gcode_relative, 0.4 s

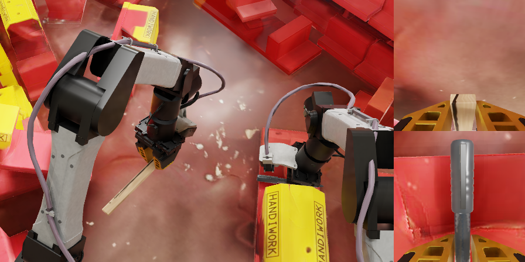R 416 -54 42, -7 22 -97, 97 25 -1, 12. L 316 235 98, -28 9 -95, -28 -96 -1, 18. Camera -125 -50 945, 53 22 -82, 39 -92 0

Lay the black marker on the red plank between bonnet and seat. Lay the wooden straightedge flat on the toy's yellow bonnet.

T1 G91 G1 X0.2 Y-0.2 Z-0.1 A0.0 B0.0 C0.0 S0.0
T2 G91 G1 X0.3 Y0.0 Z0.2 A0.0 B0.0 C0.0 S3.2
